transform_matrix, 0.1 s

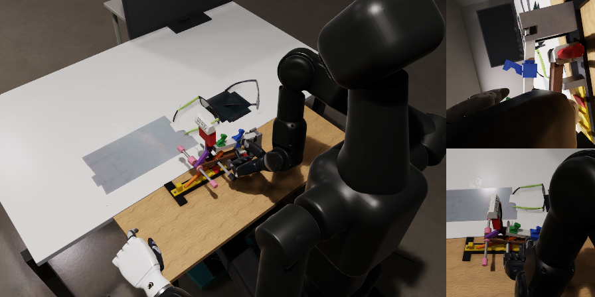R 410 12 118, 97 -23 -9, -3 23 -97, 32, tips -31 83 170, -32 136 177, -33 99 117, -52 101 114, -69 103 109. L 277 397 162, 78 -40 -49, 63 45 64, 31, tips -7 86 173, -7 137 185, 6 98 122, 25 101 123, 44 103 122. Camera -267 552 1054, 55 -39 -74, -58 -81 0
right matrix: -0.244 -0.034 0.969 0.410 -0.945 0.231 -0.230 0.012 -0.216 -0.972 -0.088 0.118; gripper: 0.032; thumb: -0.031 0.083 0.170; index: -0.032 0.136 0.177; middle: -0.033 0.099 0.117; ring: -0.052 0.101 0.114; little: -0.069 0.103 0.109
left matrix: 0.035 0.625 0.780 0.277 0.801 0.448 -0.396 0.397 -0.597 0.639 -0.486 0.162; gripper: 0.031; thumb: -0.007 0.086 0.173; index: -0.007 0.137 0.185; middle: 0.006 0.098 0.122; ring: 0.025 0.101 0.123; little: 0.044 0.103 0.122

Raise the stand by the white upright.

right matrix: -0.248 -0.011 0.969 0.417 -0.939 0.248 -0.237 0.012 -0.238 -0.969 -0.072 0.114; gripper: 0.031
left matrix: 0.036 0.626 0.779 0.277 0.801 0.448 -0.397 0.397 -0.598 0.638 -0.486 0.163; gripper: 0.033
